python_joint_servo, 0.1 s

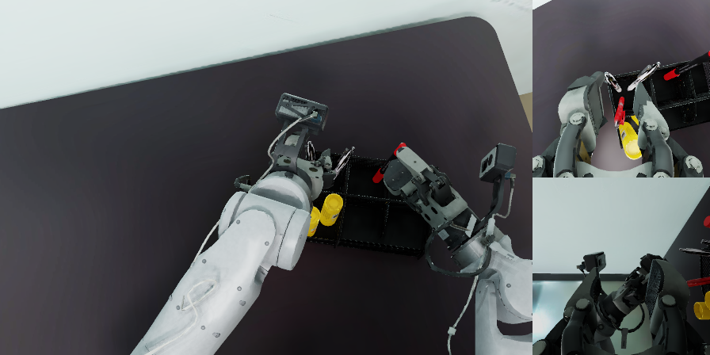R joints -92 -93 104 -112 -1 11 40, 483 -193 250, 90 43 0, 0 0 -100, 48. L joints 40 -86 -39 -79 54 18 -54, 541 -85 179, 57 -44 -70, -53 -84 10, 28. Camera 234 58 1164, 28 -6 -96, -21 -98 0
right.servo_j([-1.602, -1.631, 1.816, -1.956, -0.022, 0.187, 0.705])
right.gripper.move(0.048)
left.servo_j([0.705, -1.507, -0.689, -1.374, 0.941, 0.306, -0.950])
left.gripper.move(0.028)

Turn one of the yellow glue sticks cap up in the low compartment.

left.servo_j([0.766, -1.439, -0.669, -1.498, 0.961, 0.300, -0.929])
